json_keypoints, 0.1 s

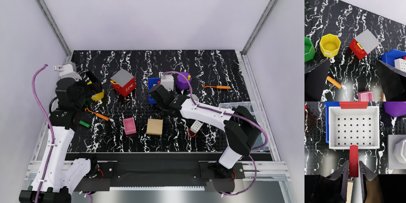R 318 -37 124, 78 5 -63, 6 -100 0, 14. L 309 291 281, 95 2 -32, 12 -94 31, 86. Camera -176 11 952, 51 1 -86, 0 -100 -1
{"right": {"points": [225.3, -42.8, 199.6, 317.3, -19.9, 124.2, 319.5, -54.2, 124.3]}, "left": {"points": [195.0, 288.4, 318.9, 315.2, 241.0, 296.7, 302.1, 340.7, 264.4]}}

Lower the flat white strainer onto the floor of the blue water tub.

{"right": {"points": [240.1, -26.6, 193.3, 330.1, -7.7, 115.5, 331.9, -27.6, 115.4]}, "left": {"points": [195.0, 288.4, 319.0, 315.2, 241.0, 296.9, 302.2, 340.7, 264.6]}}
